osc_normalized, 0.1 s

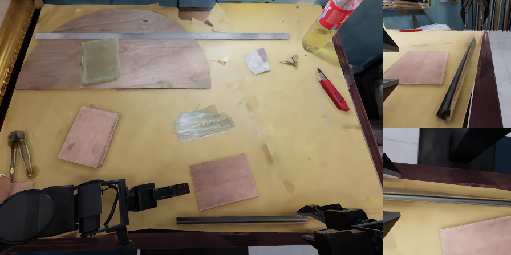R 82 -255 80, -1 27 -96, 100 6 0, 45. L 169 49 59, 17 -88 -44, -9 43 -90, 36. Camera 160 30 572, 33 -3 -94, -2 -100 2

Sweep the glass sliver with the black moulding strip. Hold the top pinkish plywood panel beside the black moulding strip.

[0.002, -0.016, 0.018, 0.000, 0.000, 0.000, 0.15, -0.005, 0.008, 0.029, -0.003, 0.004, 0.000, 0.15]
